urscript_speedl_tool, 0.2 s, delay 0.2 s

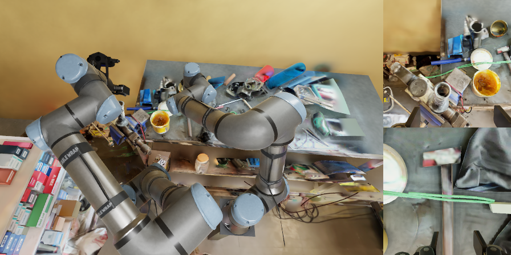R 15 990 715, 0 100 1, 99 0 12, 45. L -295 668 557, 2 88 47, 100 1 -6, 88. Camera 1088, 2 86 51, 100 -2 0

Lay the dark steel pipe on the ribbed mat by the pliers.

speedl(in_tool([-0.001, 0.000, -0.004, 0.00, 0.00, 0.00]), a=5) # right
rq_move(127) # right
speedl(in_tool([0.000, 0.000, 0.000, 0.00, 0.00, 0.00]), a=5) # left
rq_move(0) # left
